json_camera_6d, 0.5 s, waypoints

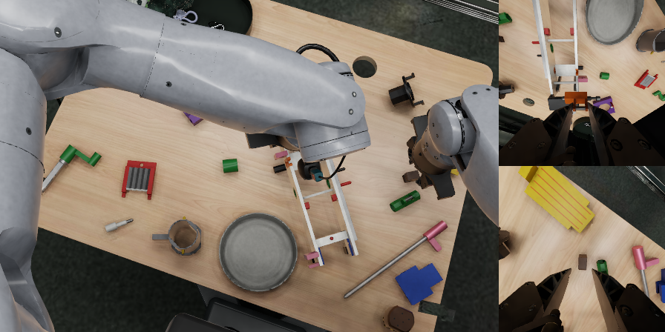R 300 9 926, 0 29 96, 23 93 -28, 32. L 54 -58 808, -10 1 100, -96 26 -10, 23. Camera 937, 0 -29 -96
{"right": {"position": [0.300, 0.009, 0.926], "rotation": [0.973, -0.220, 0.063, 0.229, 0.932, -0.281], "gripper": 0.032}, "left": {"position": [0.054, -0.058, 0.808], "rotation": [0.262, 0.965, 0.017, -0.960, 0.262, -0.097], "gripper": 0.023}}

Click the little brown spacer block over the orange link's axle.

{"right": {"position": [0.300, 0.009, 0.926], "rotation": [0.973, -0.220, 0.064, 0.229, 0.932, -0.281], "gripper": 0.032}, "left": {"position": [0.084, -0.035, 0.824], "rotation": [0.289, 0.957, -0.029, -0.954, 0.285, -0.089], "gripper": 0.000}}
